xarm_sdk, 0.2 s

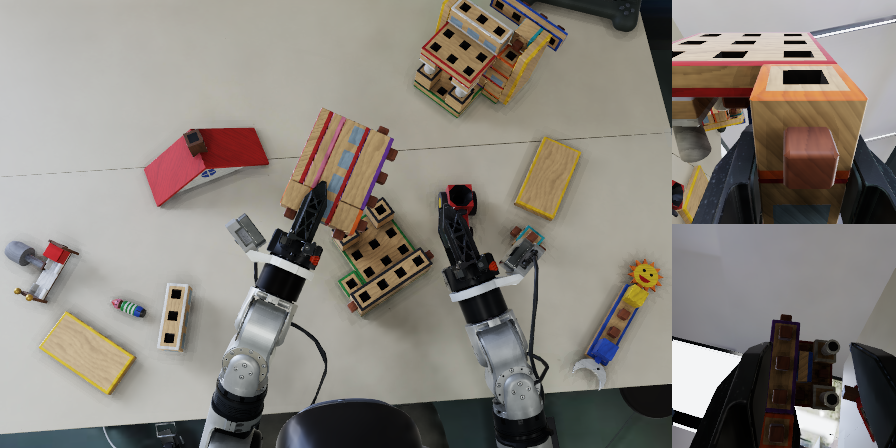R 316 -145 205, 94 28 20, 23 -8 -97, 45. L 348 11 231, 87 -46 18, -23 -6 97, 31. Camera 69 12 950, 31 -2 -95, -8 -100 0
right.set_servo_cartesian([316.1, -144.8, 205.0, -78.4, -8.3, -74.9])
right.set_gripper_position(455)
left.set_servo_cartesian([348.1, 10.6, 230.6, 79.5, -9.2, 64.0])
left.set_gripper_position(319)

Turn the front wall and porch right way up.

right.set_servo_cartesian([331.0, -183.5, 194.3, -81.1, -14.9, -73.6])
right.set_gripper_position(449)
left.set_servo_cartesian([342.4, 4.9, 241.4, 79.0, -12.2, 63.5])
left.set_gripper_position(183)
